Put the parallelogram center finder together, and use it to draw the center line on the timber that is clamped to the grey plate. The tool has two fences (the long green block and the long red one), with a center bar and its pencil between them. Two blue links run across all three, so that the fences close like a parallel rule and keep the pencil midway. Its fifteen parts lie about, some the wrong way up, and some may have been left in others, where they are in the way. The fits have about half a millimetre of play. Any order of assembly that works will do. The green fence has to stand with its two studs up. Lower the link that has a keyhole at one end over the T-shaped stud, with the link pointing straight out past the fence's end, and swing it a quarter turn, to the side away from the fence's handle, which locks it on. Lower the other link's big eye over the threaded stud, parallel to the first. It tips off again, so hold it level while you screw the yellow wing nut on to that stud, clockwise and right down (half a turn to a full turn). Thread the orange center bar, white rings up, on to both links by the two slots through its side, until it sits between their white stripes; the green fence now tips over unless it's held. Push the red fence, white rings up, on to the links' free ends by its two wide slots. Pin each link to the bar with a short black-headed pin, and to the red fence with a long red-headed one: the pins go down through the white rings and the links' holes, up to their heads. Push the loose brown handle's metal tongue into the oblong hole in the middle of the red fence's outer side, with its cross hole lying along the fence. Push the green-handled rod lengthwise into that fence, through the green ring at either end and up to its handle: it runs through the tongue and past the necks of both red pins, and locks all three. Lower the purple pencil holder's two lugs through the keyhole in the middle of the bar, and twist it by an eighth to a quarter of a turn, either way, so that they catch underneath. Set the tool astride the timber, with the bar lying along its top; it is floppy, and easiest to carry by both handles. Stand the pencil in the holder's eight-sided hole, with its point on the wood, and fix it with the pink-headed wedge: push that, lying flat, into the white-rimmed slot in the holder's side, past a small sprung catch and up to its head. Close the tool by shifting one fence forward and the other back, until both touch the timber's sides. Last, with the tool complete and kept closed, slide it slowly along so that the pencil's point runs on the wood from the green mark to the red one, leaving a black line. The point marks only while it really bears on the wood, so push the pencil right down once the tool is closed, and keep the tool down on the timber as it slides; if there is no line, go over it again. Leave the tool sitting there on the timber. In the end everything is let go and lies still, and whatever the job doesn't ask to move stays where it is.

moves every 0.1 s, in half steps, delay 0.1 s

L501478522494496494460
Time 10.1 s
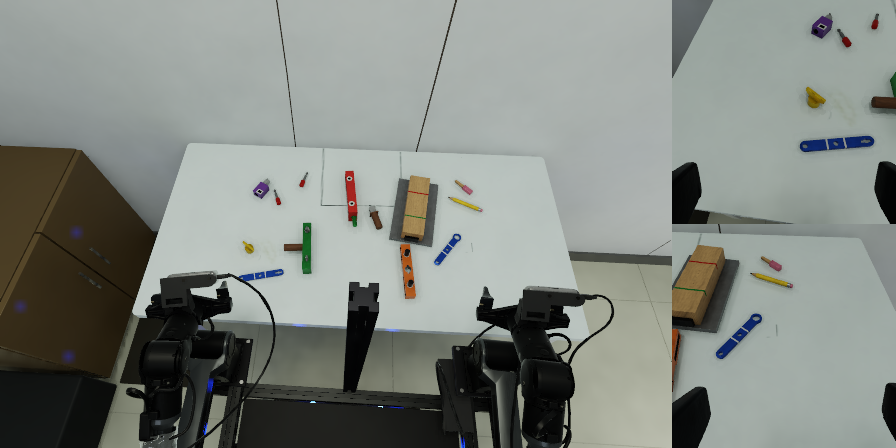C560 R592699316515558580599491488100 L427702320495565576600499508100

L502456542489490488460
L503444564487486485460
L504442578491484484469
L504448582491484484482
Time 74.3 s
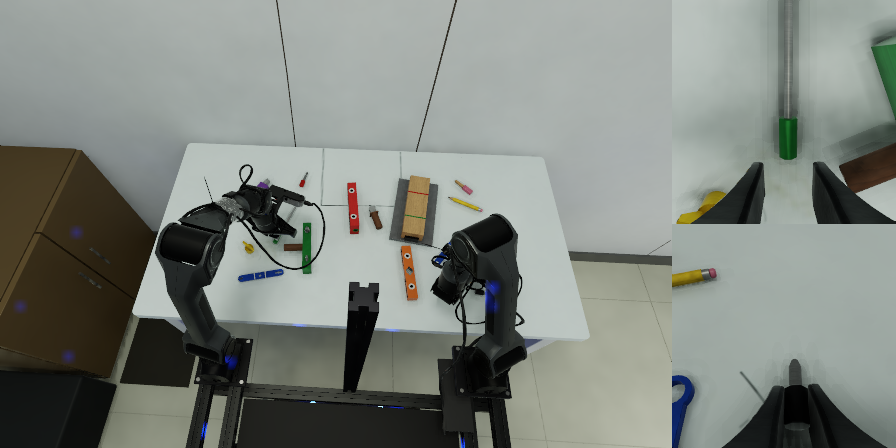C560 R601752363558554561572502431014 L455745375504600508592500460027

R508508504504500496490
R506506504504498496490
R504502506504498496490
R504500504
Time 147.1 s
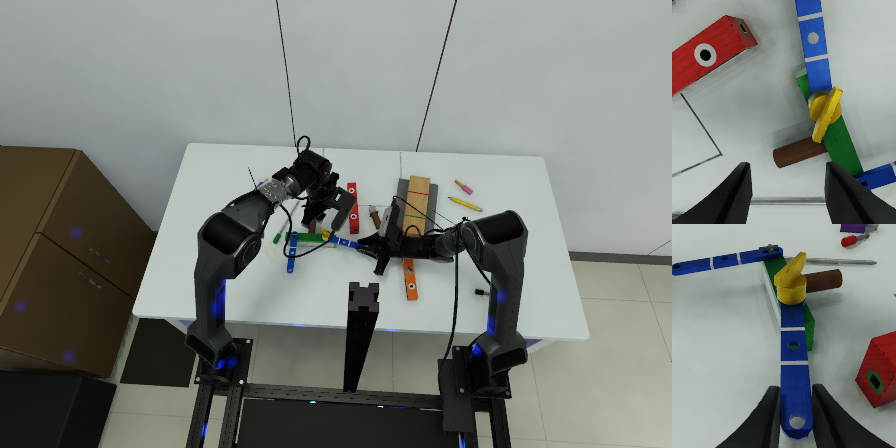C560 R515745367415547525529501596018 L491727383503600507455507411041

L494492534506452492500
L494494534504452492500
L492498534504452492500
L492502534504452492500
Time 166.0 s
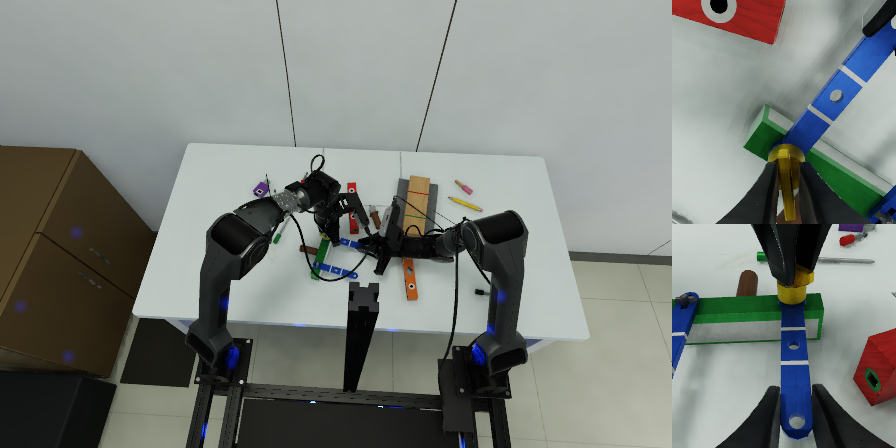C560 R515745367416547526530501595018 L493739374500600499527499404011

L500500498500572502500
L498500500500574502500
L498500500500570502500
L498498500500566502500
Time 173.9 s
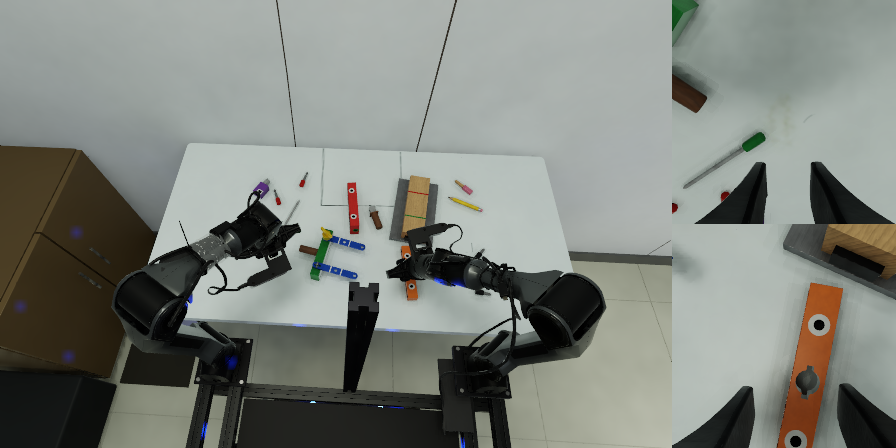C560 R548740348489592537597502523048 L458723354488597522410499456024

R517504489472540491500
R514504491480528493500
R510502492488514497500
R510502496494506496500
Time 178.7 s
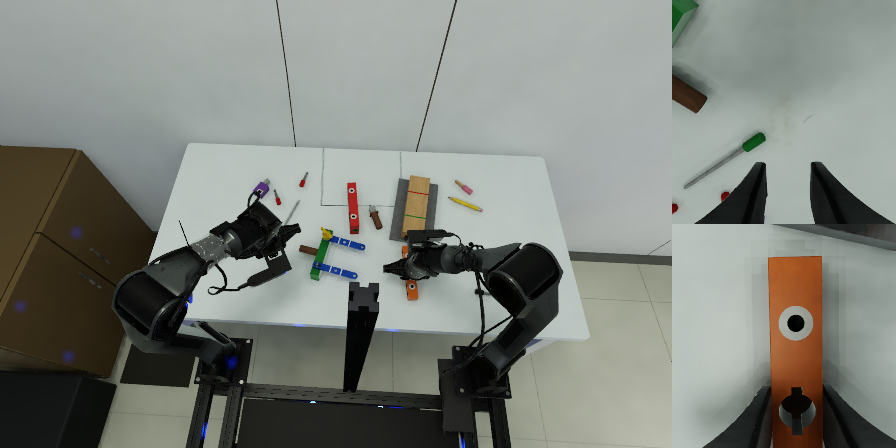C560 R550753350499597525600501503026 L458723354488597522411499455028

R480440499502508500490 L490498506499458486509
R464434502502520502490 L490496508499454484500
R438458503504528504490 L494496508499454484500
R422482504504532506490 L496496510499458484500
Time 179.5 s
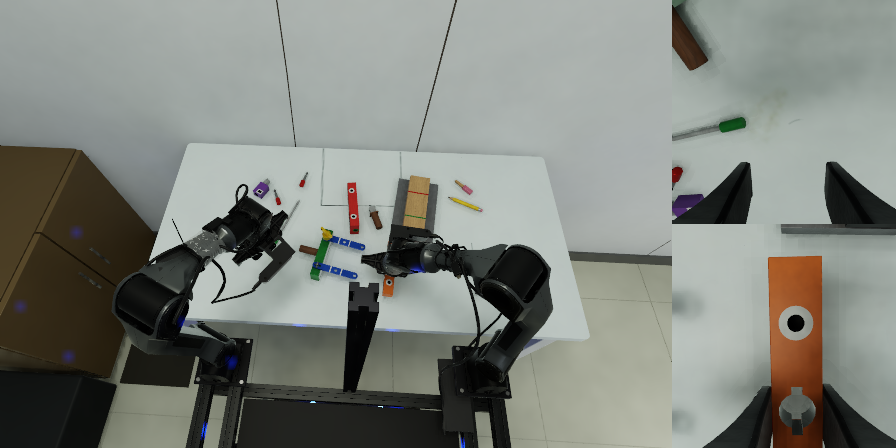C560 R535746350502596526598503482026 L454723356490598518436507424041

R452500510502516502490 L501498512497466488500
R454496510502512500490 L501500514497460486500
R455496512502510500490 L501500516497454484500
R456494510502506500490 L501500516495452484500
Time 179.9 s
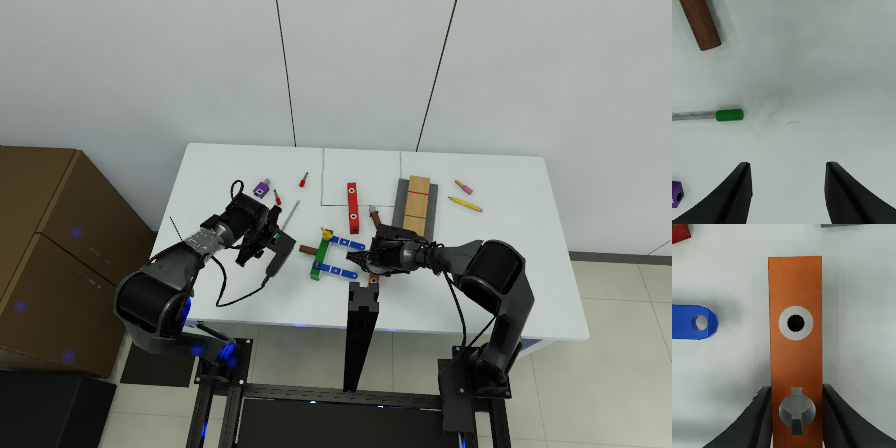C560 R526748352504596527597503475026 L453723357492598516452510413041

R474494505 L503500518495452482500
R486494501 L503500516495452482500
R494494498 L503502516495450484500
R496494498 L503502518495450484500
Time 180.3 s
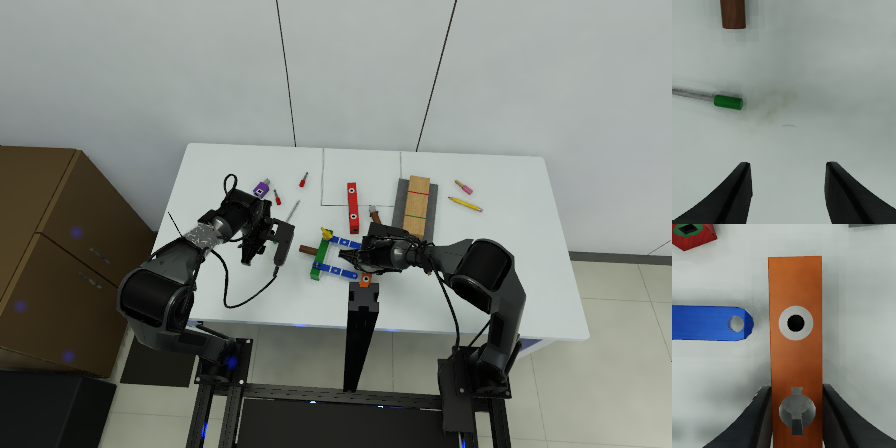C560 R523748353504596527596503474026 L453724359496599512477511403041

R494494498 L503502518495450484500
R494494498 L505502518495452484500
R496494498 L507502520493452484500
R498496500 L507504520493452484500
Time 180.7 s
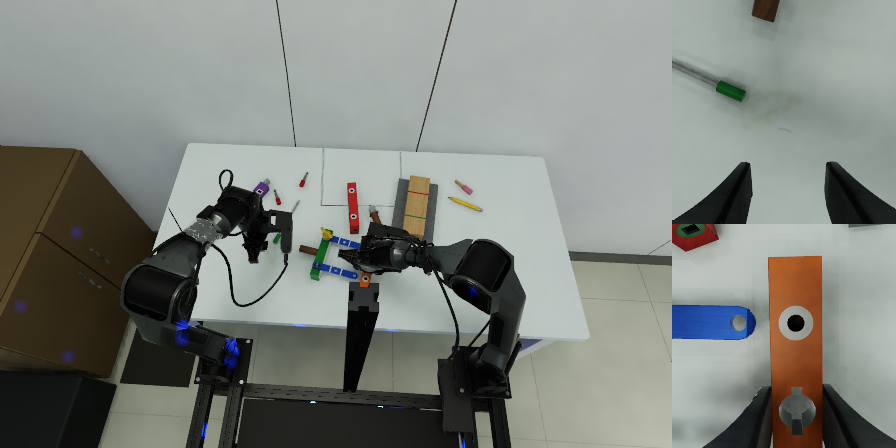C560 R522747353504596528596503473026 L452725360500600509504509400041

L507504520493450484500
L507504518493450484500
L509504520491450484500
L509504520491452484500
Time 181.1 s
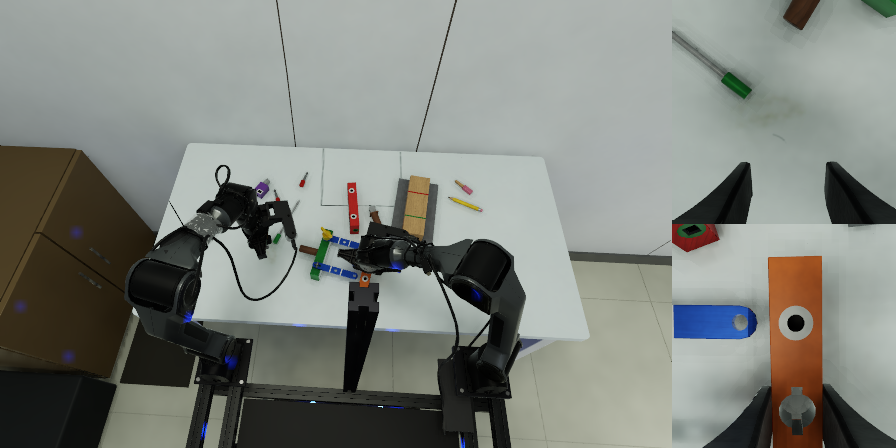C560 R522747353505596527596503473026 L452726362504600505530504405041

L509506520491452484500
L511506517491452484500
L511506517489452485500
L513506519489450485500
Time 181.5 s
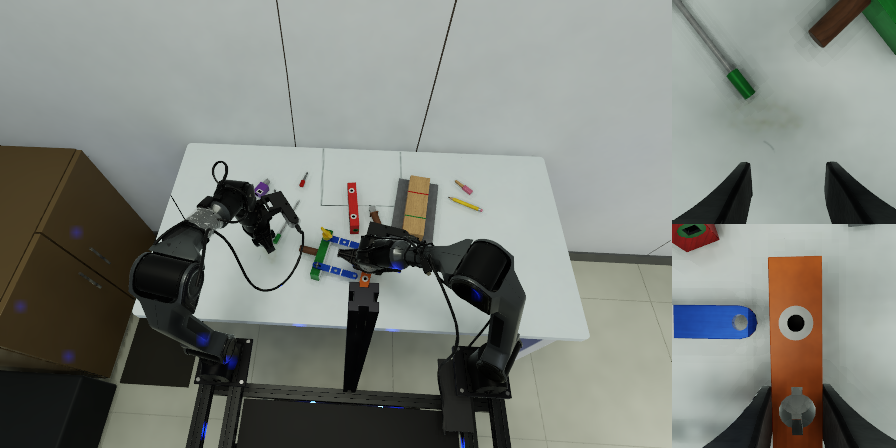C560 R522747353505596527596503473026 L453728364509600502553497415041

L513506519489450485500
L513506517489452485500
L515508519489452486500
L515508519487452487500
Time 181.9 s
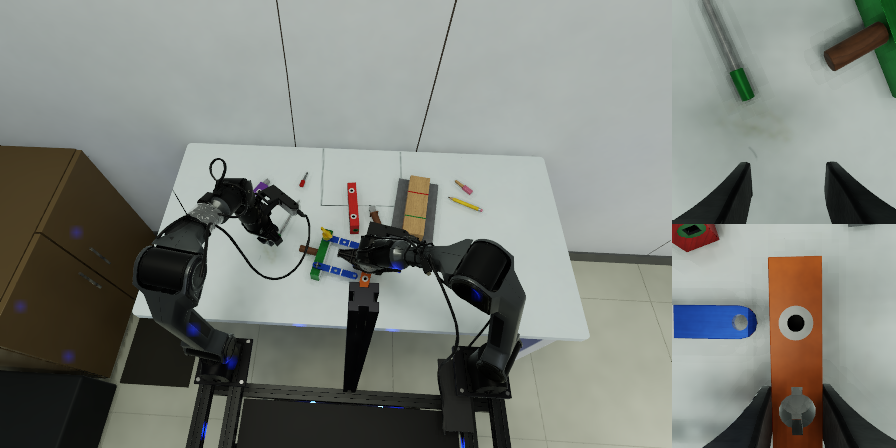C560 R522747353505596527596503473026 L455729365515599499573488432041

L517508519487452487500
L517508519487452487500
L517508517485452487500
L517508517485452487500
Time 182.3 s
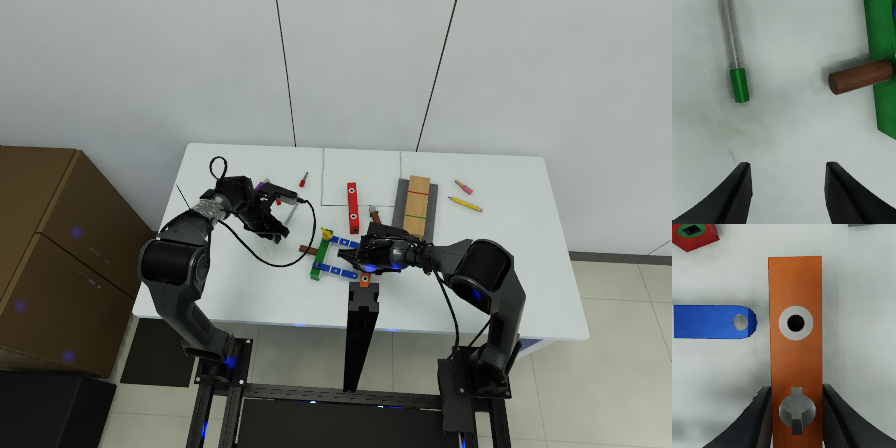C560 R522747353505596527596503473026 L457732366521598495586479454041

L519508517485452487500
L519508517483452487500
L519508517483452489500
L519510515483454489500
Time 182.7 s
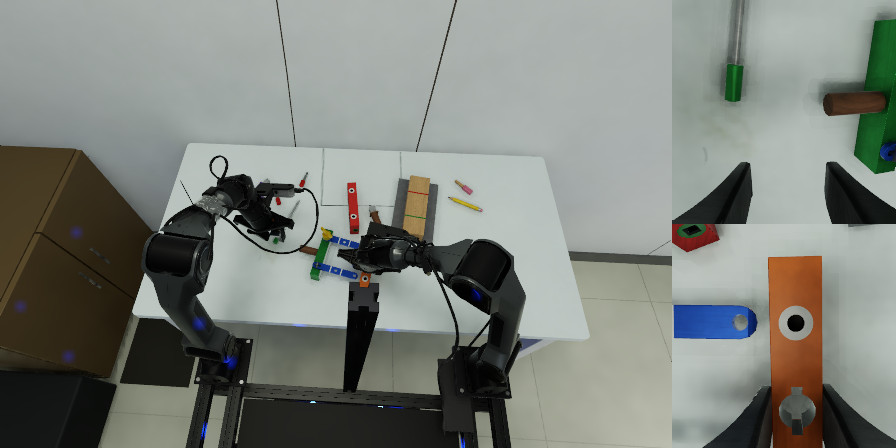C560 R522747353505596527596503473026 L460734367527596492594472479041

L521510513481454489500
L521510515481454489500
L521508515481454489500
L521508513481454489500
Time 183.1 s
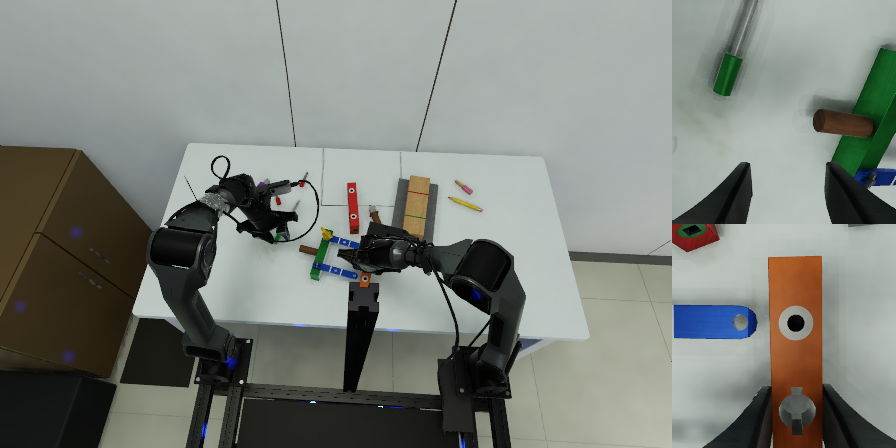C560 R522747353505596527596503473026 L463736367533594489594468506041

L521508513480454491500
L521510513480454491500
L521508511480454491500
L523508511478454491500
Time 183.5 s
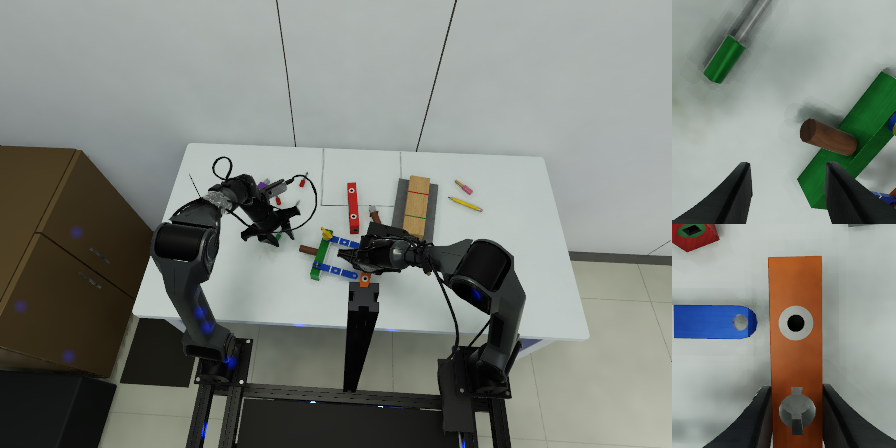C560 R522747353505596527596503473026 L466738367539591486589467532041

L521508511478454491500
L520508509478454493500
L520508509478456493500
L520508509476456493500
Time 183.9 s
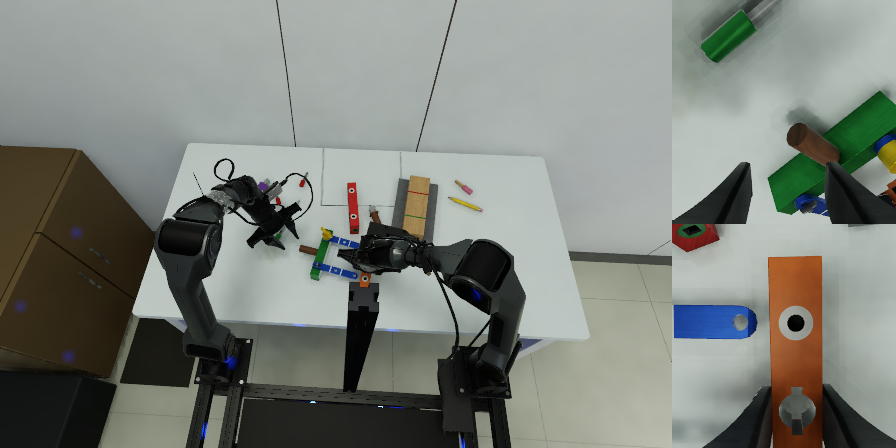C560 R522747353505596527596503473026 L469740367544588485578471556041

L520508507474456493500
L520508505474456493500
L520506507476456493500
L518504505476456493500
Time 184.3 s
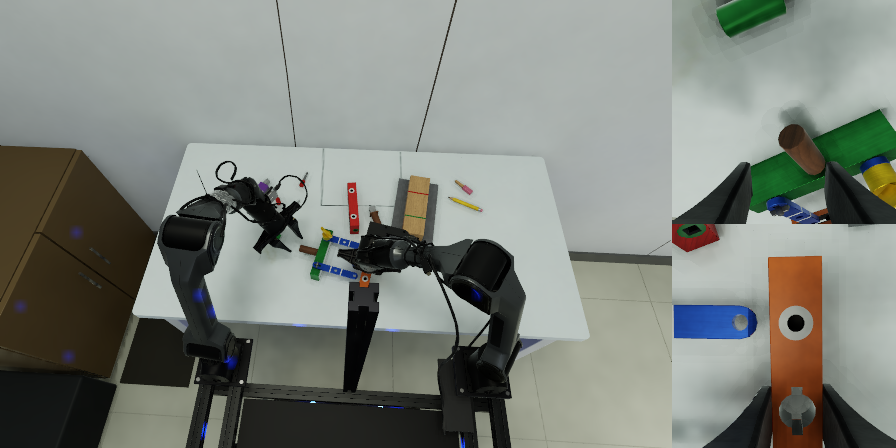C560 R522747353505596527596503473026 L472742366549585483562480576041

L516506503474456493500
L514506501472456495500
L514508499470458495500
L512506497470458495500
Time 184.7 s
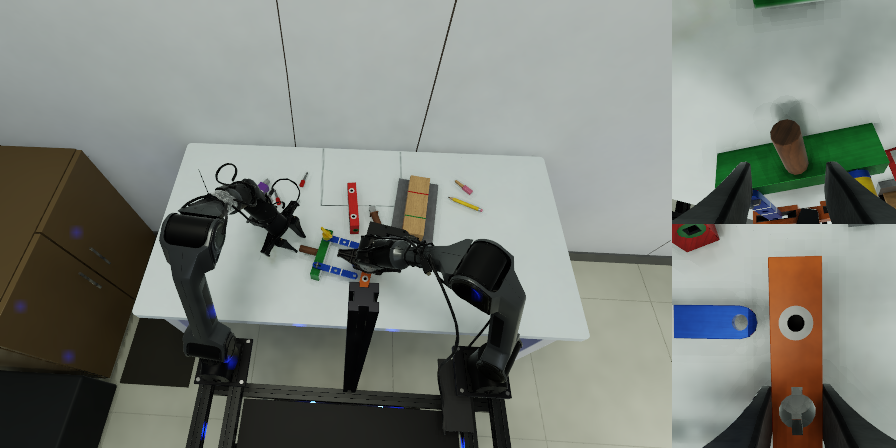C560 R522747353505596527596503473026 L475742366554582483543490590041

L508504498480470495500
L504502500488482497500
L502502502494492496500
L502502504498494498500
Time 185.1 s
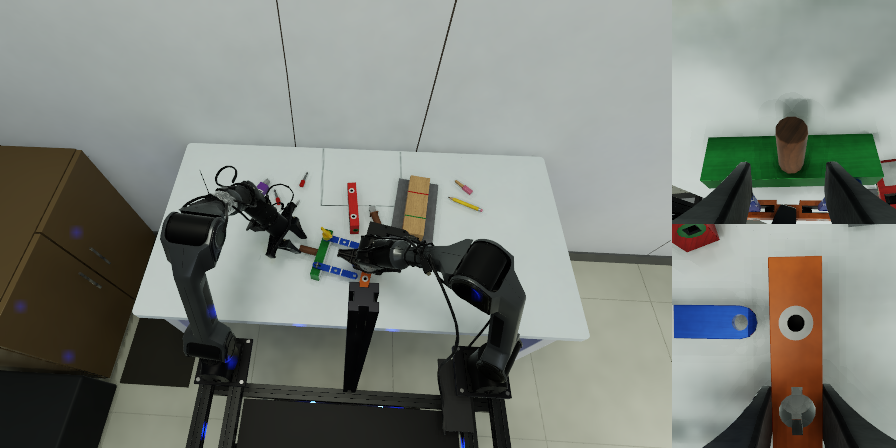C560 R522747353505596527596503473026 L476743366557580483530499595041

hold
hold
hold
hold
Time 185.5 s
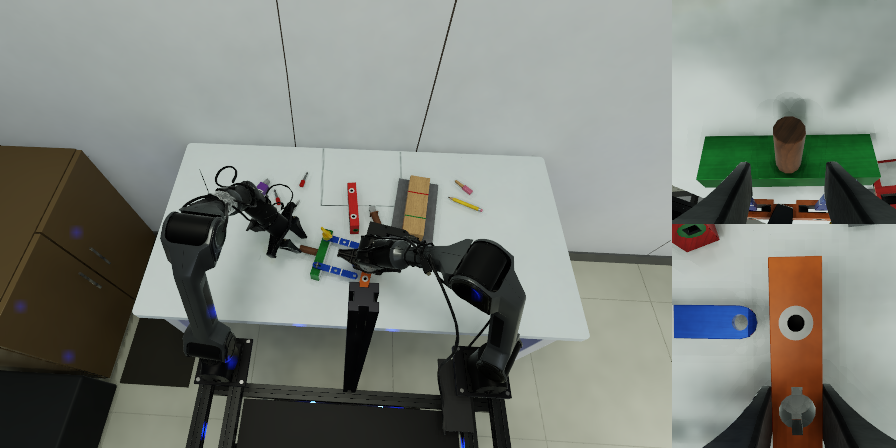C560 R522747353505596527596503473026 L476743366558580484528499596041

hold
hold
hold
L510512498498500498500
L518522495
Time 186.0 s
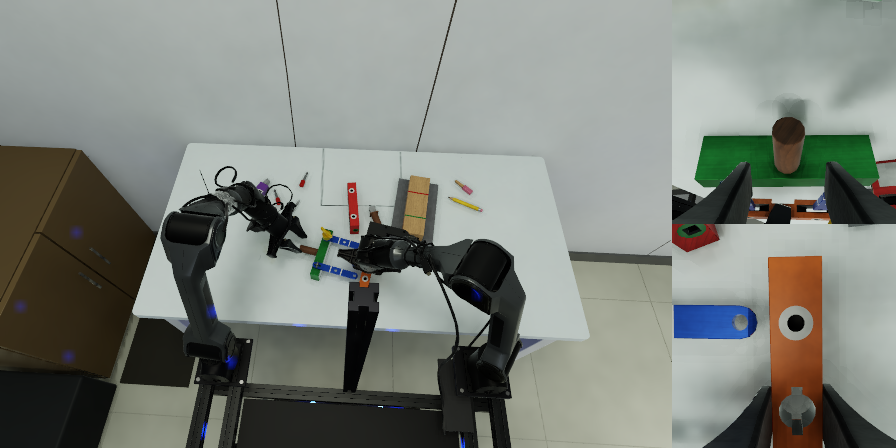C560 R522747353505596527596503473026 L476743366558580484527499596041

L522524493
L522522493
L520518493
L518516495
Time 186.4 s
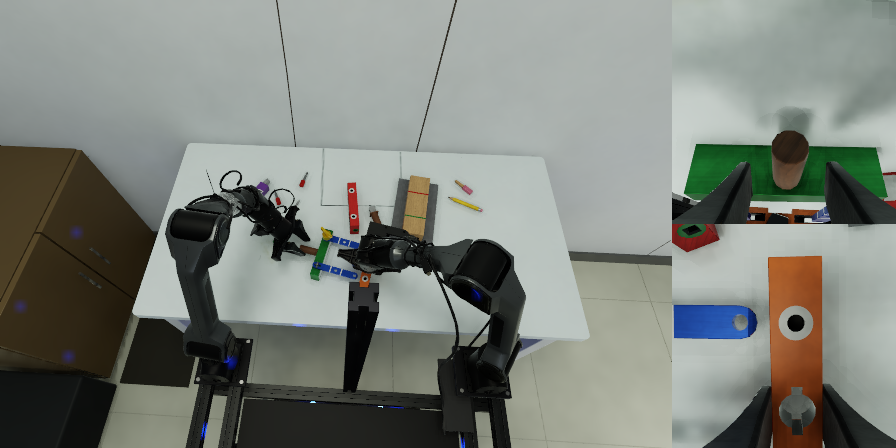C560 R522747353505596527596503473026 L479747366559579483526501597041

L514510495
L512510495
L514510495
L512510495
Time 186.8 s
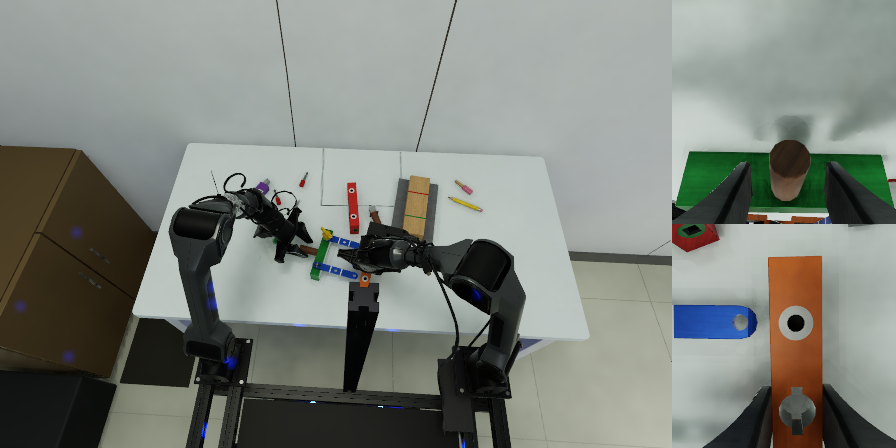C560 R522747353505596527596503473026 L481749365559579484525501597041

L512510495
L512508495
L510506496
L508502496
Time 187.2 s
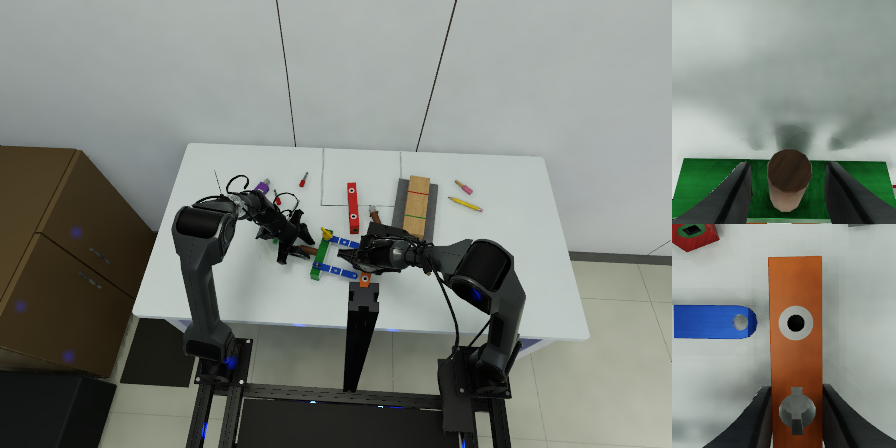C560 R522747353505596527596503473026 L482751365559579484525501597041

L506500496
L506500496
L506500496
L504500496502504498490
L504500498502502498490
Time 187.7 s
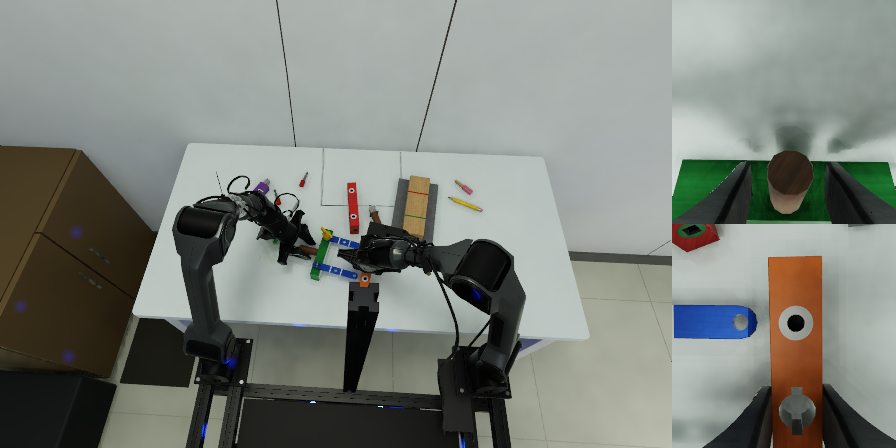C560 R522747353505596527596503473026 L482751365559579484526501597039

L502500498502502500495
hold
hold
hold
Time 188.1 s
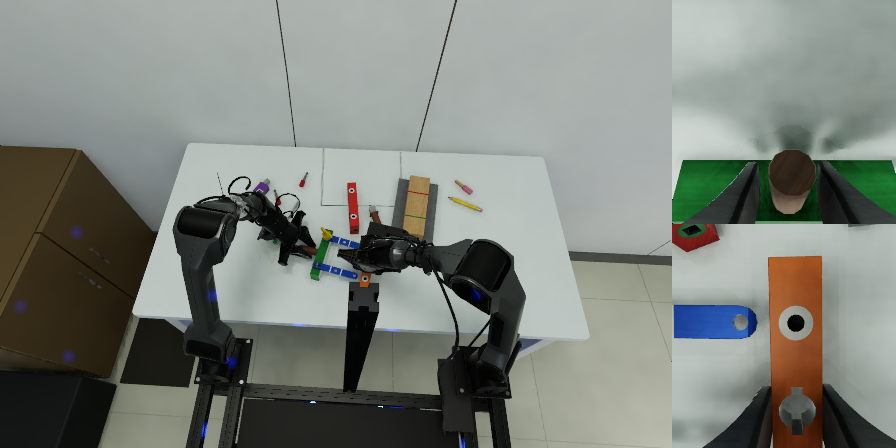C560 R522747353505596527596503473026 L483751365559579484527500596032

L500498500500500500468
L500498500500500500468
L500498500500500500481
L500498500500500500481
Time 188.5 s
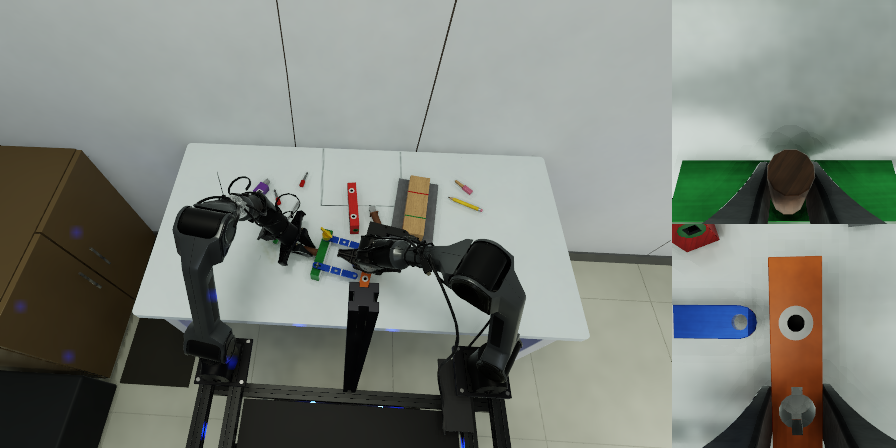C560 R522747353505596527596503473026 L483751365559579484527500596020

L500500500500500500481
L500498500
L500500500
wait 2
R498500502
R498500506
R492500506
R486500505
R488504501
R490504500
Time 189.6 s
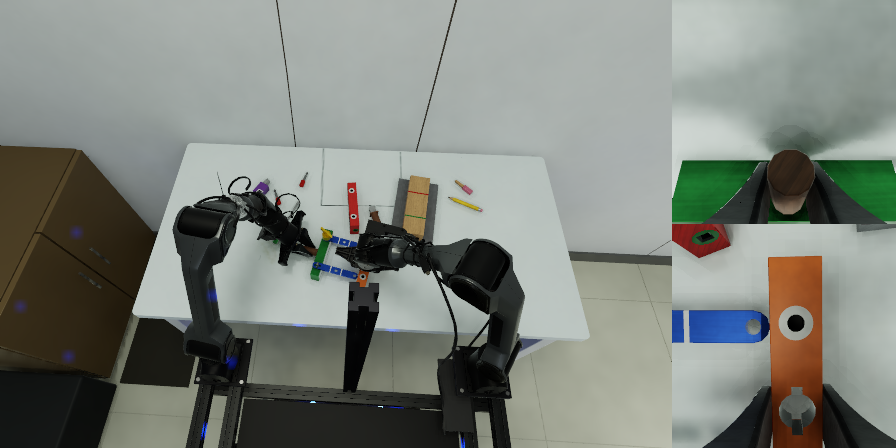C560 R520746354504596528596504472026 L483751365559579484527500596020

R488504501
R484502501
R482500501500496502490
R480500501
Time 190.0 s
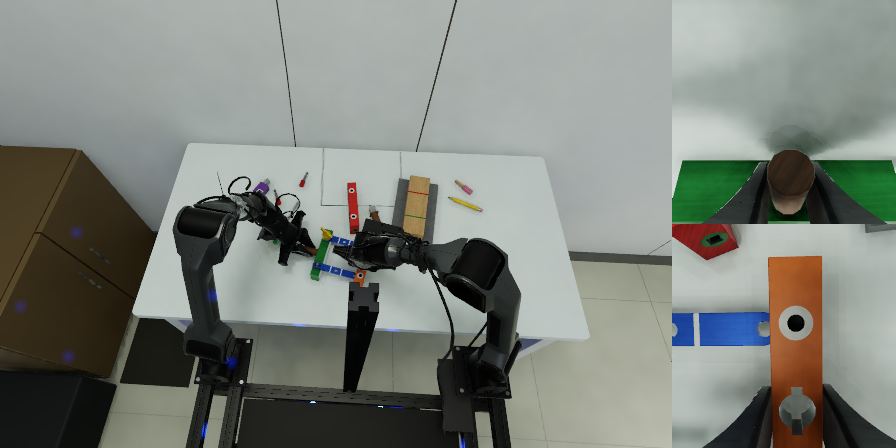C560 R519746355504596528596504471026 L483751365559579484527500596020

R480500501
R476500503
R476500503
R480500501
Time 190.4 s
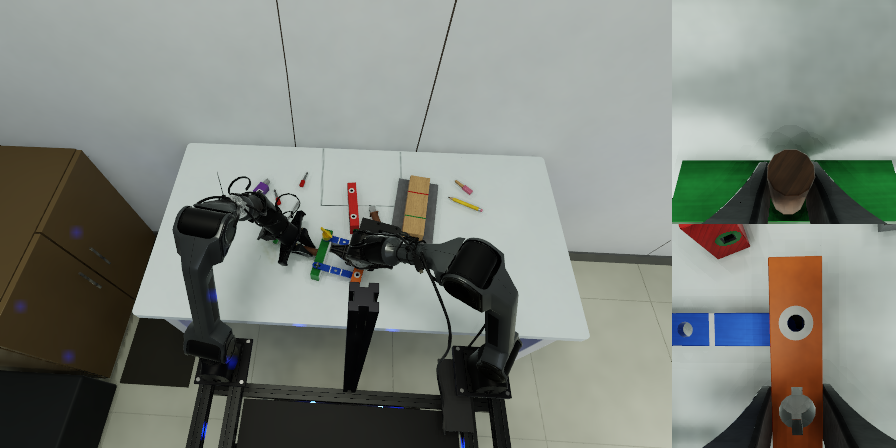C560 R517746356504596528596504471026 L483751365559579484527500596020

R486500501
R488500499
R488500499
R488500499
R488500499
R490500500
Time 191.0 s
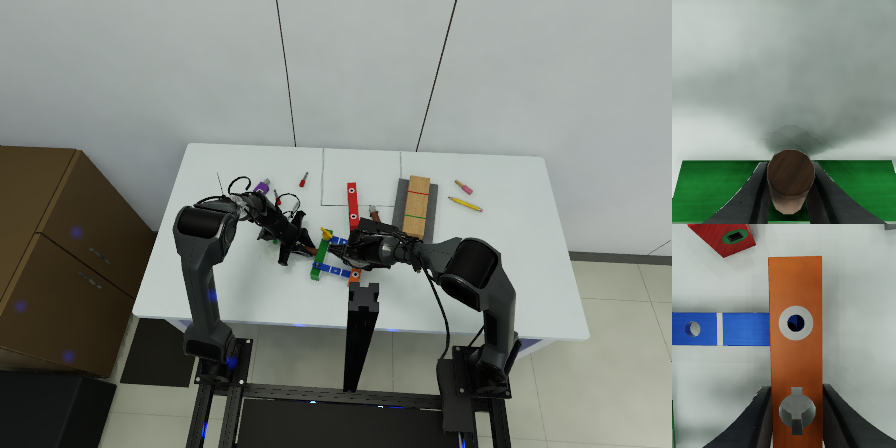C560 R516746356504596527596504471026 L483751365559579484527500596020

R494500500
R496500500
hold
hold
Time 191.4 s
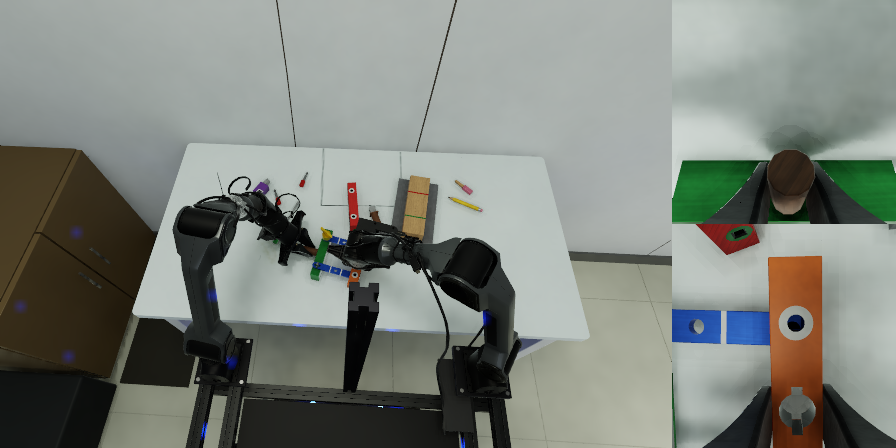C560 R515746356504596527596504472026 L483751365559579484527500596020

R498500502500500500514
R498500502500500500507
hold
R506504498
R508504498
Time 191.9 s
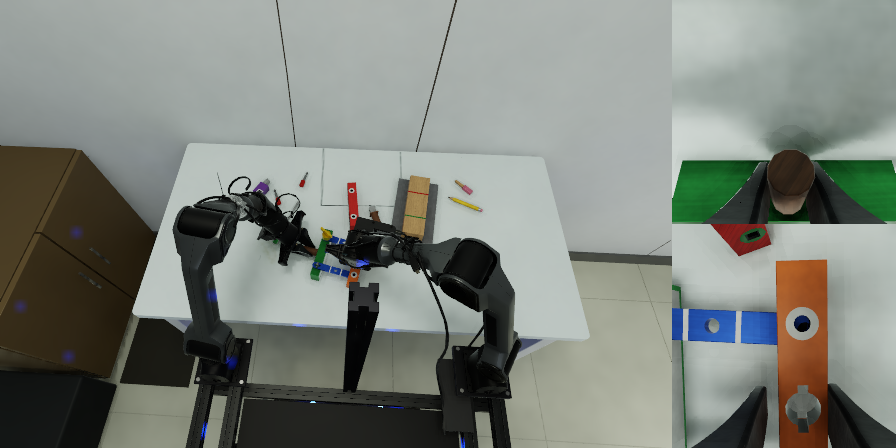C560 R514746356503596528596505473033 L483751365559579484527500596020

R508504498
R508504498
R500504500
R494504500
R486502503
R484498503
R484496503
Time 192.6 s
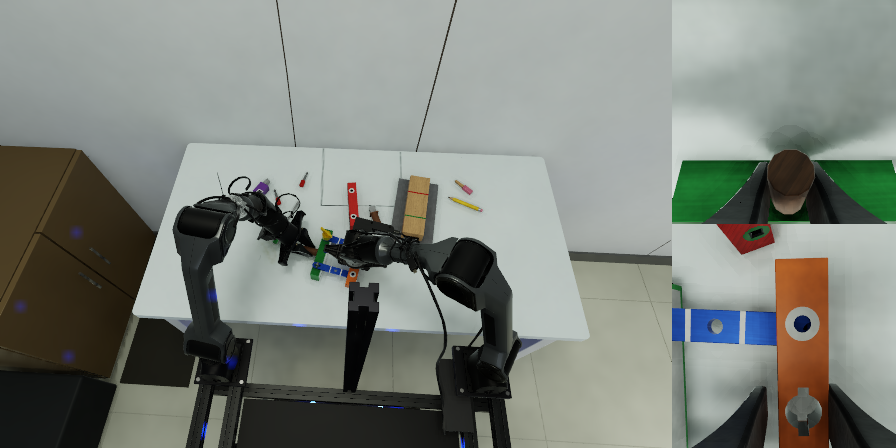C560 R513747356503596528596505473033 L483751365559579484527500596020

R484498505
R484498505
R484496505
R486496503
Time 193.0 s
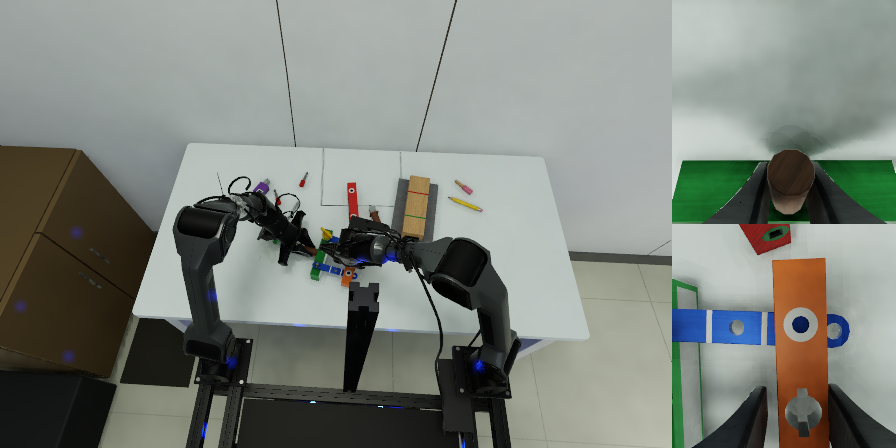C560 R510747357503596528596505473033 L483751365559579484527500596020

R486496503
R486498503
R484496503
R484496503
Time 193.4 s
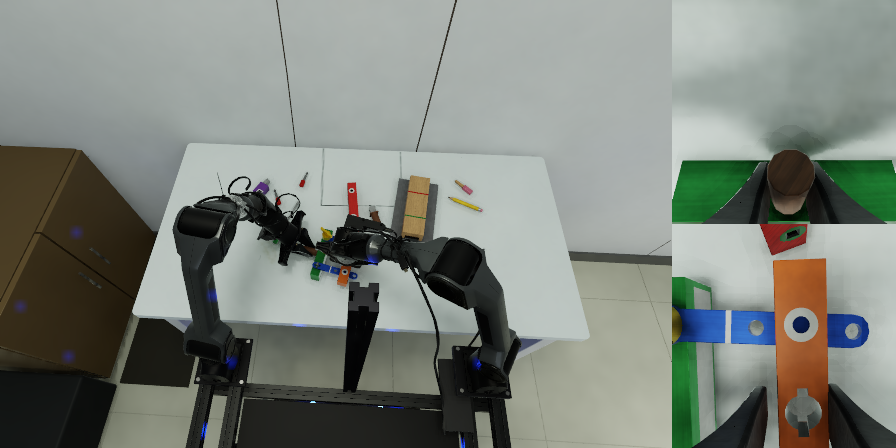C560 R507746358503596528596505473033 L483751365559579484527500596020

R486496503
R486496503
R486498503
R484498503
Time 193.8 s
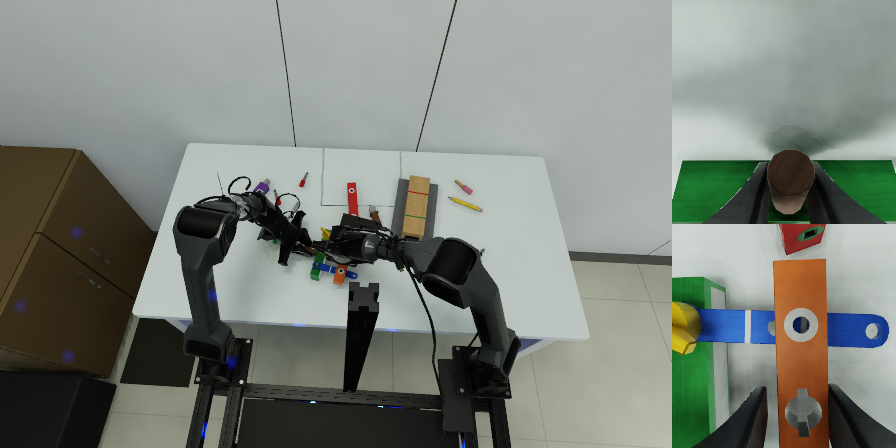C560 R505746359503596528596505473033 L483751365559579484527500596020

R488498503
R486496503
R486496503
R488496503
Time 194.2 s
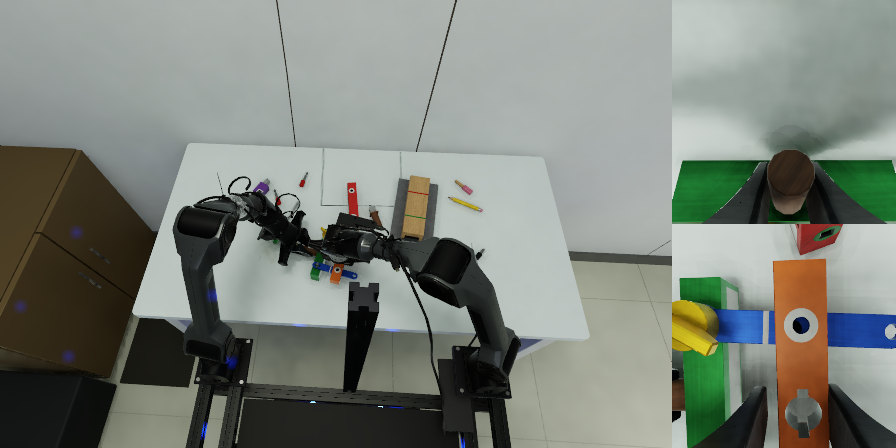C560 R502746360503596528596505473033 L483751365559579484527500596020

R494496500
hold
hold
hold
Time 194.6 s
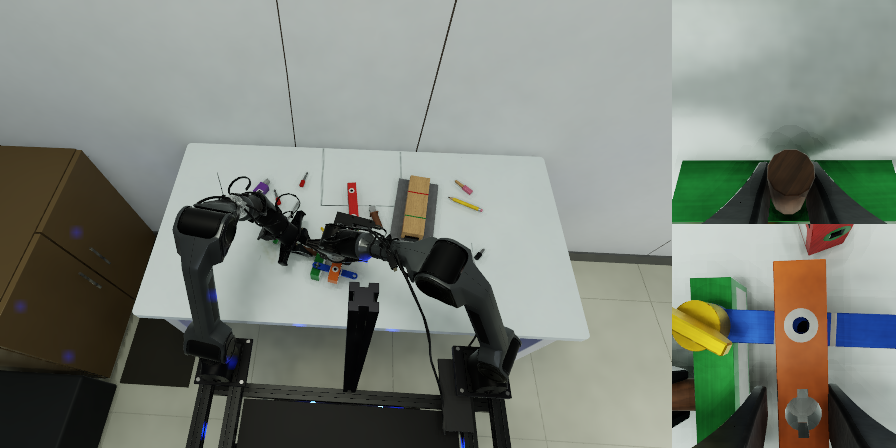C560 R501746360503596528596505473033 L483751365559579484527500596020

hold
R506500498
R512502499
R512502499
R514500499
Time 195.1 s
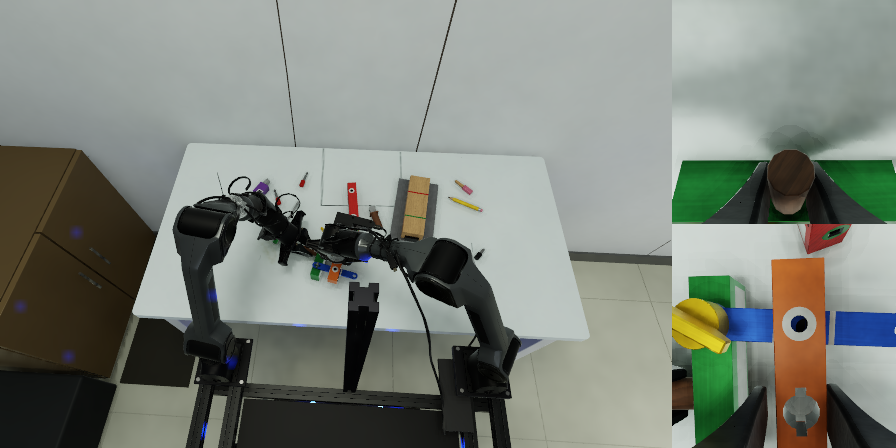C560 R502747360504596527596504473033 L483751365559579484527500596020

R514498499
R512496501
R508496504
R506496504
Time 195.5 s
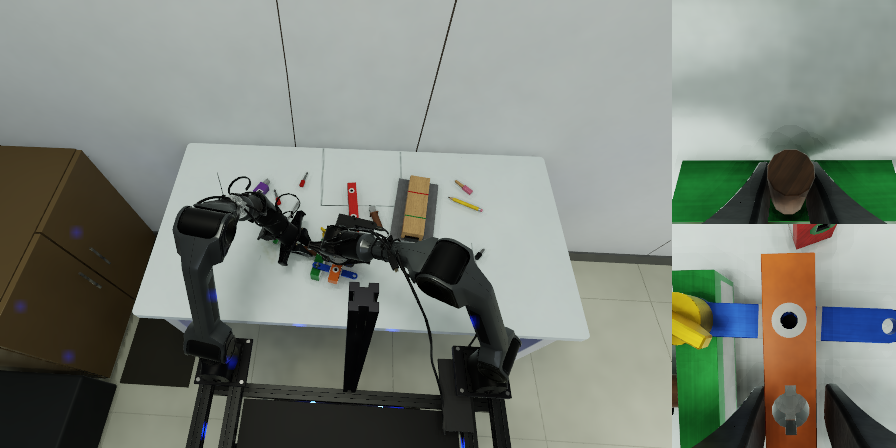C560 R503747359505596527596503473033 L483751365559579484527500596020

R504496504
R504496504
R504496504
R504496504
R504498504
R502500504
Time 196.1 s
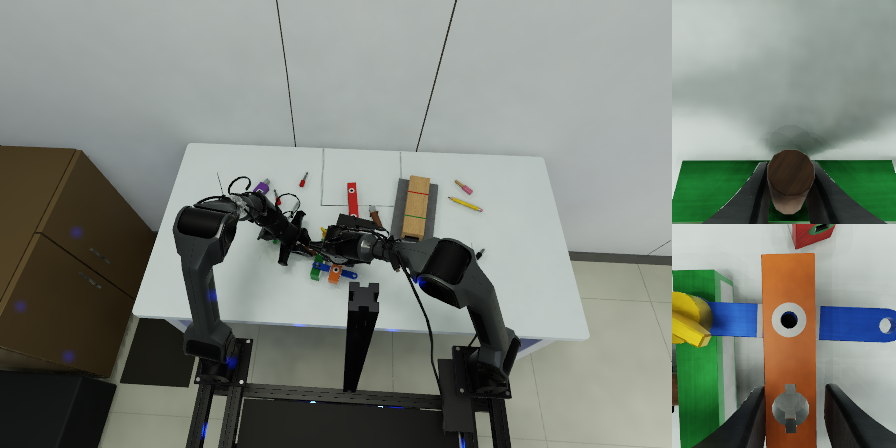C560 R503746359504596527596503473033 L483751365559579484527500596020

hold
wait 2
R500500500500502500508 L498498500500500498490
R500500500500502500508 L498498500498500496490
R498482492500500500500 L498498500498500492490
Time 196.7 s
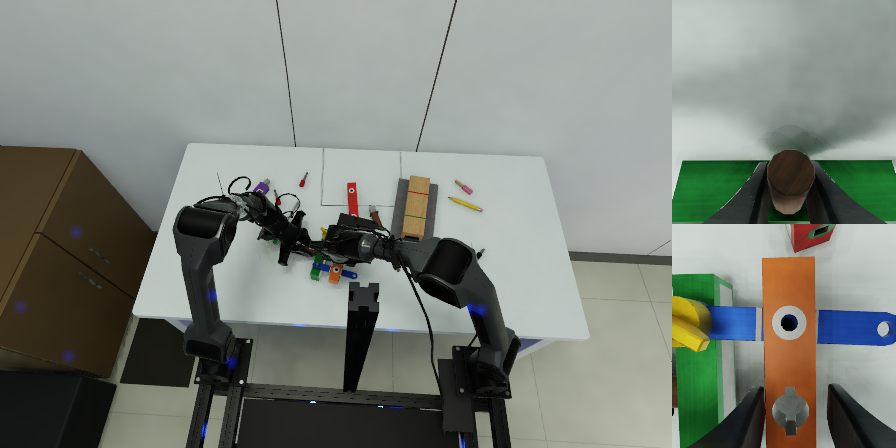C560 R504746359504596527596504473038 L483751365559579484527500596020

R495466486 L498498500498500490490
R495442484502496500500 L500498500498500492490
R497424482504494500500
R503432514508488498508
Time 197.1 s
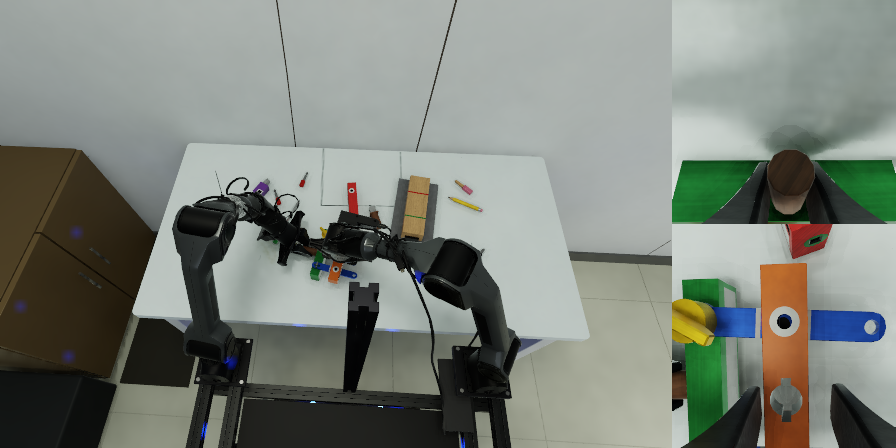C560 R504741358504596528596504473040 L482751365561577483527500596020

R512448545510484498508
R519462565512482495500
R524476579514482495500
R520486585514482495500
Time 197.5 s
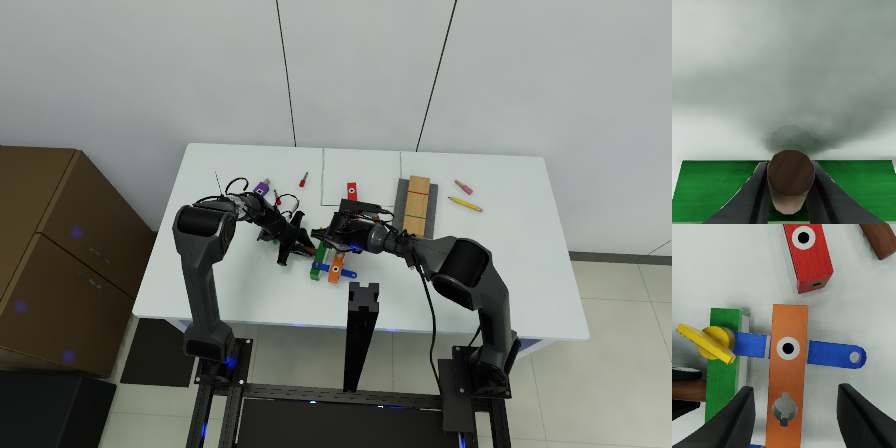C560 R506733365503594533598504481047 L482751365562577483527500596020

R516492585514482497500
R512498586514482497500
R512506580512482497500
R509506570510484498500
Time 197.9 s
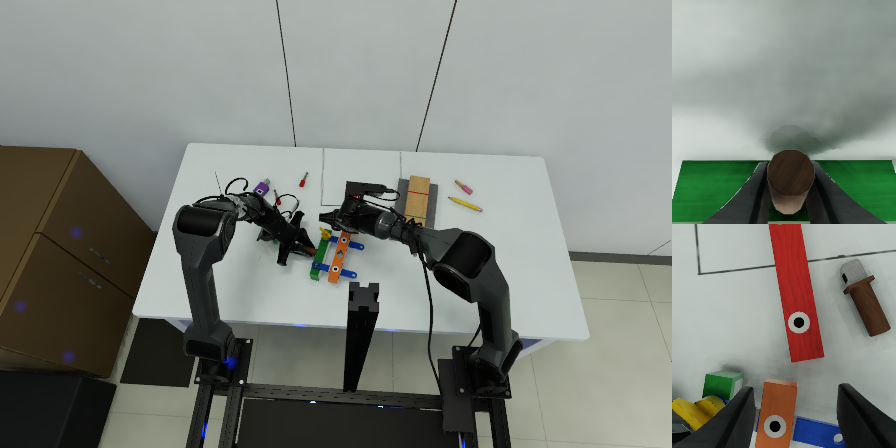C560 R511732378501592540599503490047 L482751365562577483527500596020

R505506558510486498500
R500504538506490500500
R497502530506492500500
R497502528506492500500
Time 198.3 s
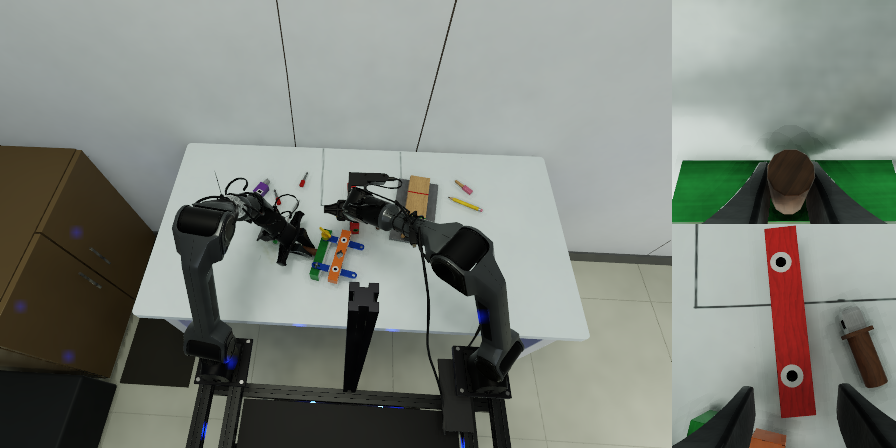C560 R513733387500590544600502496047 L482751365562577483527500596020

R497502528508490500500
R497502526506490500500
R497504524506492500500
R499506522504492498500
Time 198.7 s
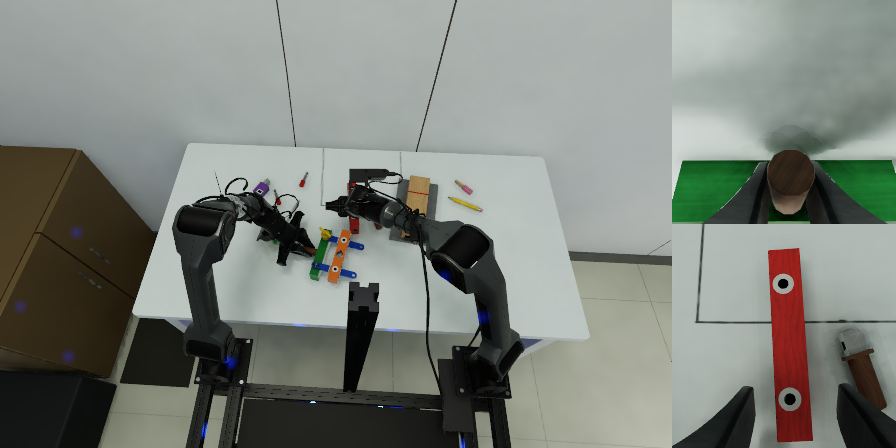C560 R513733391498588547600502500047 L482751365562576483527500596020

R497504520504494498500
R497502520504494500500
R495500514504494500500
R494500510
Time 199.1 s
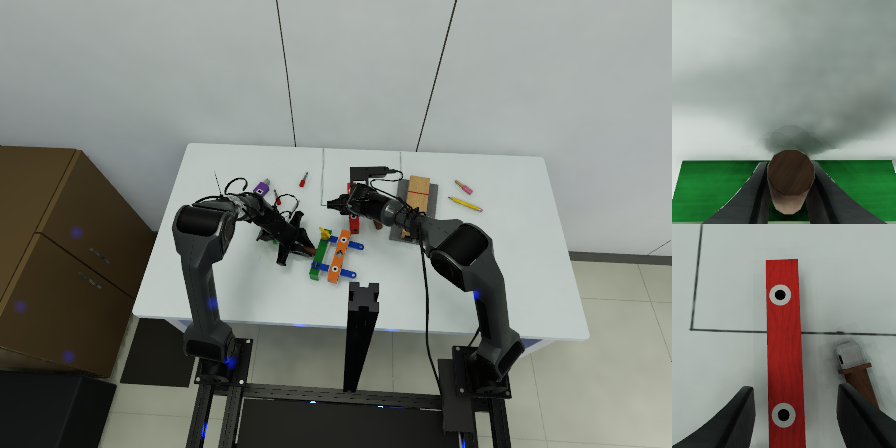C560 R514734393498588548600501502047 L482751365562576483527500596020

R492502506
R494502504
R494502504
R494502504
R494502502
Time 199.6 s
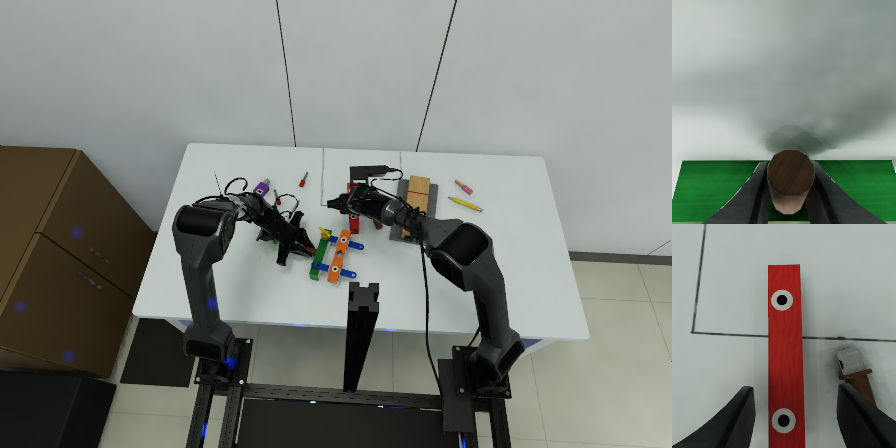C560 R514734394498587548600500504047 L482751365562576483527500596020

R496498502
R496498502
hold
hold
